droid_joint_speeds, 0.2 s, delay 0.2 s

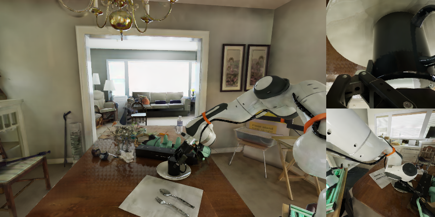R joints -66 60 44 -101 4 157 -89, 665 -233 70, 45 41 -79, -68 74 0, 82. Camera 159 543 592, 60 -78 -18, -79 -61 1

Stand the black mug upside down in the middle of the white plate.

[0.01, -0.01, -0.01, -0.01, 0.03, 0.00, -0.03, 0.52]
